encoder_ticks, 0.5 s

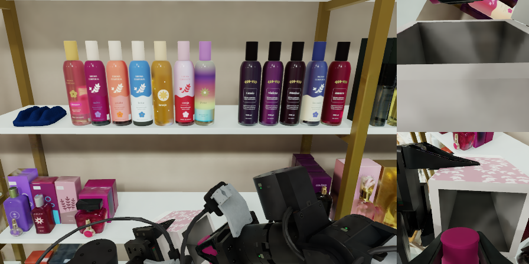R joints 33 59 52 -25 -17 -10, 254 -27 160, 53 68 -50, 79 -61 1, 25. L joints -33 72 20 52 5 63, 310 31 119, 79 -61 -1, -28 -35 -89, 82. Camera -124 -7 498, 95 -1 -32, -1 -100 0
2423,2714,2641,1766,1860,1930,25,1672,2870,2276,2637,2102,2765,82

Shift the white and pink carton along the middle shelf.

2459,2833,2629,1934,1942,1964,0,1671,2869,2277,2629,2101,2765,70
